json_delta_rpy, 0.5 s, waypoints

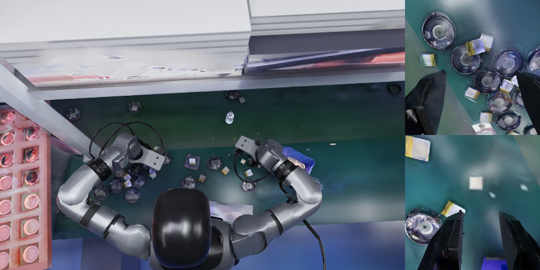R 261 -216 54, 10 16 -98, 81 -59 -1, 33. L 254 159 102, -6 -12 -99, -91 41 1, 65. Camera 6 -29 1000, 36 -1 -93, -4 -100 0

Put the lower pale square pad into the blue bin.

{"right": {"position": {"x": 1.2, "y": 11.6, "z": -5.1}, "rotation": {"roll": 0.5, "pitch": -0.5, "yaw": -0.5}, "grip": 0.42}, "left": {"rotation": {"roll": 0.0, "pitch": 0.1, "yaw": 0.0}, "grip": 0.83}}
